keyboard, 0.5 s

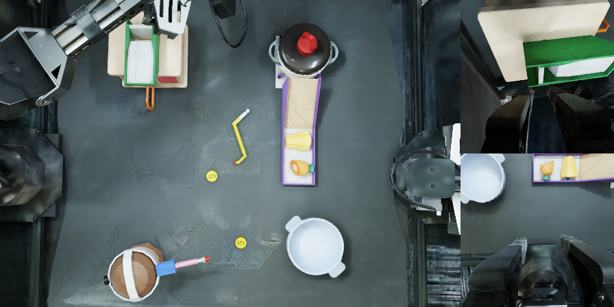R 297 601 -4, -34 94 0, 0 1 100, 36. L -150 670 298, -50 86 -9, 0 -10 -99, 16. Camera 854, 1 100 6, 100 -1 0

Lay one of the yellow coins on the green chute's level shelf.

R> x1 L> x1
